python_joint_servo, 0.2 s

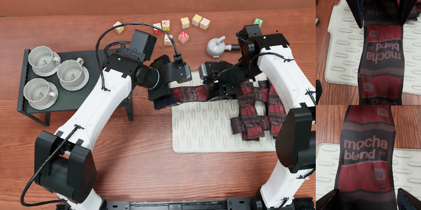R joints 7 112 91 -72 -38 -90, 348 -111 150, -9 61 -78, 99 9 -5, 56. L joints -23 103 86 -48 33 54, 348 -2 187, 9 -64 -76, -99 -10 -3, 100. Camera 25 36 895, 35 2 -94, -3 -100 -3
right.servo_j([0.120, 1.955, 1.590, -1.254, -0.670, -1.567])
right.gripper.move(0.056)
left.servo_j([-0.409, 1.804, 1.494, -0.845, 0.574, 0.945])
left.gripper.move(0.100)

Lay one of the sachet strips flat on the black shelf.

right.servo_j([0.128, 1.944, 1.624, -1.253, -0.686, -1.554])
right.gripper.move(0.015)
left.servo_j([-0.435, 1.852, 1.476, -0.816, 0.578, 0.921])
